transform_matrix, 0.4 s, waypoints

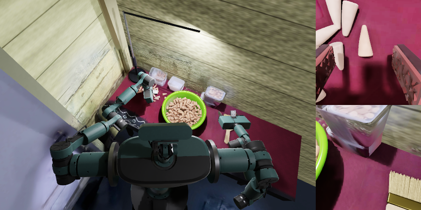R 332 -418 187, 82 1 -58, -1 -100 -2, 86. L 526 43 54, 1 -22 -98, -100 -2 -1, 42. Camera -137 31 1237, 45 -2 -89, -3 -100 1
right matrix: 0.578 -0.009 0.816 0.332 -0.025 -1.000 0.006 -0.418 0.815 -0.024 -0.578 0.187; gripper: 0.086
left matrix: 0.021 -1.000 0.013 0.526 -0.976 -0.023 -0.215 0.043 0.215 -0.008 -0.977 0.054; gripper: 0.042

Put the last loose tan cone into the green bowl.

left matrix: 0.023 -1.000 0.011 0.524 -0.976 -0.025 -0.216 0.049 0.217 -0.006 -0.976 0.013; gripper: 0.025
